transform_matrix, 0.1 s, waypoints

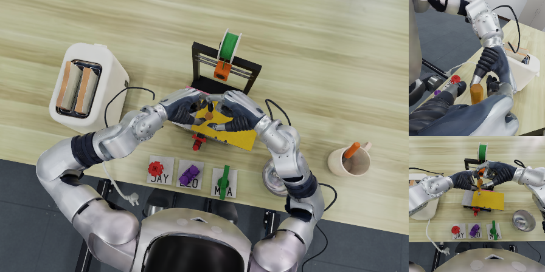R 272 22 272, -38 83 -40, 85 48 19, 34, tips -3 73 135, -1 120 133, -11 81 86, -26 81 86, -39 85 77. L 284 24 231, -20 -82 -54, 97 -23 -1, 17, tips 4 82 131, 2 114 133, 12 82 88, 27 82 88, 40 86 80. Camera 132 14 819, 17 1 -98, 19 -98 2
right matrix: -0.356 0.853 -0.380 0.272 0.268 0.483 0.833 0.022 0.895 0.195 -0.401 0.272; gripper: 0.034; thumb: -0.003 0.073 0.135; index: -0.001 0.120 0.133; middle: -0.011 0.081 0.086; ring: -0.026 0.081 0.086; little: -0.039 0.085 0.077
left matrix: 0.111 0.974 -0.196 0.284 0.530 -0.225 -0.817 0.024 -0.841 -0.014 -0.541 0.231; gripper: 0.017; thumb: 0.004 0.082 0.131; index: 0.002 0.114 0.133; middle: 0.012 0.082 0.088; ring: 0.027 0.082 0.088; little: 0.040 0.086 0.080

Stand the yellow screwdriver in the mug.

right matrix: -0.350 0.855 -0.382 0.271 0.273 0.483 0.832 0.022 0.896 0.186 -0.402 0.268; gripper: 0.000; thumb: -0.005 0.081 0.132; index: -0.003 0.110 0.131
left matrix: 0.125 0.973 -0.196 0.284 0.532 -0.233 -0.814 0.025 -0.837 -0.002 -0.546 0.231; gripper: 0.000; thumb: 0.004 0.080 0.132
